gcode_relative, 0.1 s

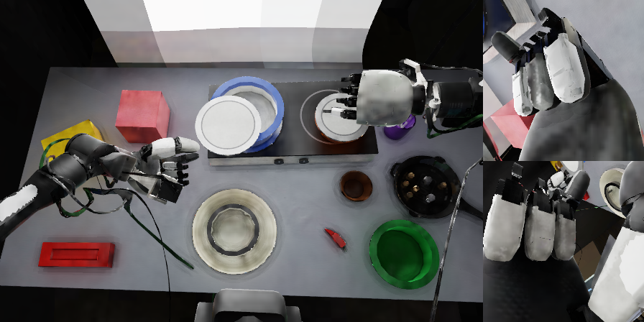R 502 -192 218, -17 35 -92, -4 -94 -34, 36, tips 44 103 67, 46 40 73, 26 75 5, 39 74 -10, 51 73 -28. L 454 129 132, 63 -75 -17, -11 13 -99, 23, tips 19 -96 76, 19 -47 77, 18 -73 13, 35 -73 3, 51 -72 -7. Camera 150 -8 870, 36 4 -93, 2 -100 -4

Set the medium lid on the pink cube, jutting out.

T1 G91 G1 X0.0 Y0.0 Z0.0 A0.0 B0.0 C0.0 S42.0
T2 G91 G1 X-0.4 Y0.1 Z0.1 A0.0 B0.0 C0.0 S28.7
